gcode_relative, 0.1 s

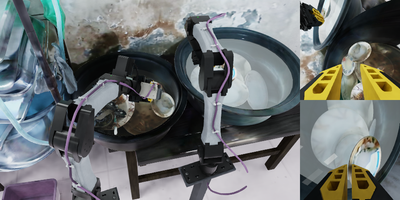R 359 -389 192, -9 -48 -87, -48 -75 46, 5. L 301 -98 188, 17 -75 -64, -67 39 -63, 34. Camera -362 129 945, 62 -21 -76, -32 -95 0

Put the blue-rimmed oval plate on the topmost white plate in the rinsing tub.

T1 G91 G1 X-0.9 Y-4.5 Z-9.2 A0.3 B0.6 C-1.6 S0.0
T2 G91 G1 X3.9 Y-1.6 Z-23.2 A1.2 B-1.1 C-3.0 S32.0
